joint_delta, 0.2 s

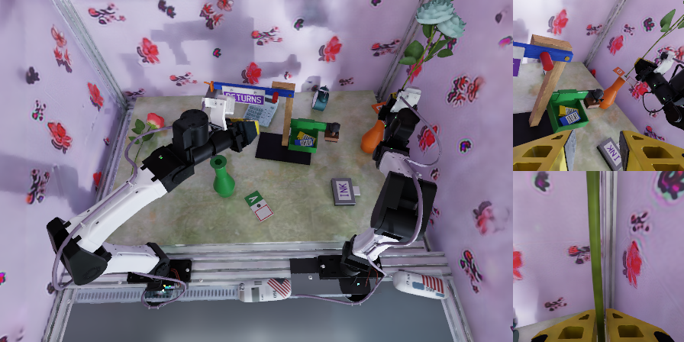R joints -20 89 52 40 -2 -1, 458 -472 290, 95 -32 4, -32 -95 2, 4. L joints -47 72 73 -12 4 -29, 288 -5 380, 63 -74 -21, -60 -64 48, 30. Camera -188 -22 942, 51 1 -86, -2 -100 -2

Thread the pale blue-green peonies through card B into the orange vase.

R500540482540495499496 L546444467427477556499
